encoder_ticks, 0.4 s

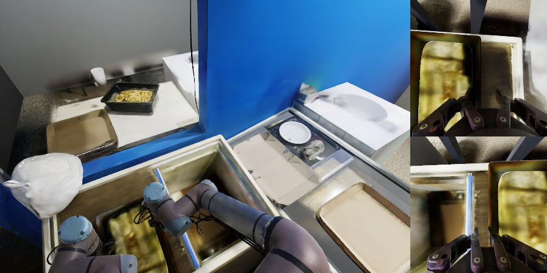R joints 119 -60 89 -123 -93 16, 534 125 342, 9 -2 -100, -24 97 -4, 27. L joints 79 -94 126 -125 -81 -25, 443 397 386, 8 15 -99, -26 96 12, 67. Camera 105 52 1262, 71 -18 -68, -25 -97 0
3402,1370,3058,648,988,2226,27,2946,983,3480,629,1130,1763,67

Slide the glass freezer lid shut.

3327,1367,3120,531,1012,2151,68,2962,929,3424,736,1128,1785,88
